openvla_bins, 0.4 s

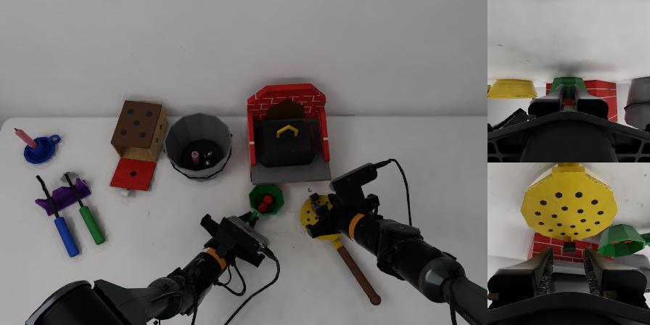R 163 83 731, -28 -18 94, -90 39 -19, 34. L 14 122 769, 53 -44 73, -80 -54 26, 11. Camera 776, 0 -44 -90

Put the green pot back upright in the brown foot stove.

128 128 128 128 128 128 86 128 133 119 126 128 127 0
